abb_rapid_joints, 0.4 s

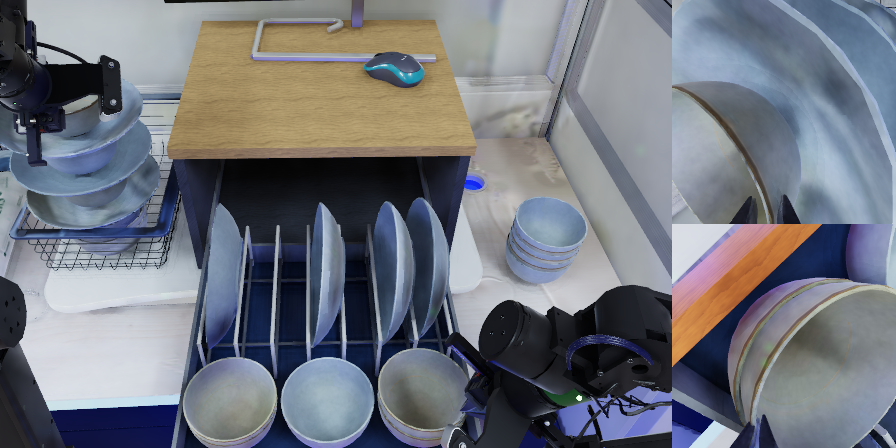R joints 75 34 44 -72 13 -70, 80 -171 107, 28 38 -88, 55 69 47, 2. L joints 4 96 127 -78 -1 89, 408 327 304, 63 5 -78, -78 -5 -63, 14. Camera -255 10 741, 71 -5 -70, -6 -100 1
T_ROB_R: MoveAbsJ [75.5,33.6,43.5,-71.6,13.0,-69.8], vmax, fine, tool0;
T_ROB_R: g_MoveTo 2.2;
T_ROB_L: MoveAbsJ [3.9,95.7,126.8,-78.1,-1.4,89.2], vmax, fine, tool0;
T_ROB_L: g_MoveTo 13.7;

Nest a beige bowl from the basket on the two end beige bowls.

T_ROB_R: MoveAbsJ [75.2,32.8,41.6,-70.4,13.1,-69.8], vmax, fine, tool0;
T_ROB_R: g_MoveTo 22.3;
T_ROB_L: MoveAbsJ [4.0,95.7,126.2,-77.1,-1.7,89.5], vmax, fine, tool0;
T_ROB_L: g_MoveTo 6.0;
